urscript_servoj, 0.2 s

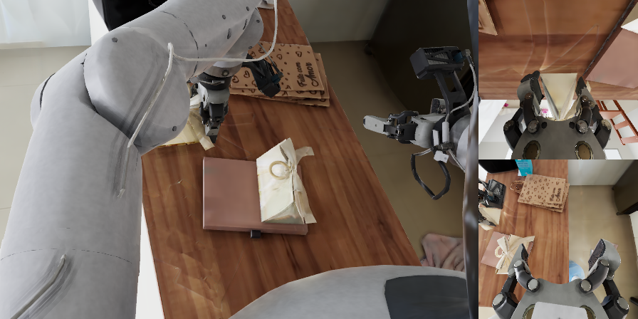R joints -69 -50 83 -134 -55 24 79, 457 -241 167, 79 13 -60, 16 -99 -1, 121. L joints -14 -94 38 -37 -16 -46 -63, 542 53 40, 0 0 -100, -99 -14 0, 66. Camera -1 194 704, 55 -23 -80, -14 -97 19
servoj([-1.2061, -0.8662, 1.4547, -2.3401, -0.9672, 0.4241, 1.3861]) # right
rq_move(0) # right
servoj([-0.2487, -1.6461, 0.6618, -0.6438, -0.2849, -0.7988, -1.0988]) # left
rq_move(115) # left

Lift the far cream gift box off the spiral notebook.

servoj([-0.2208, -1.6608, 0.6692, -0.6128, -0.2687, -0.8046, -1.0785]) # left
rq_move(129) # left
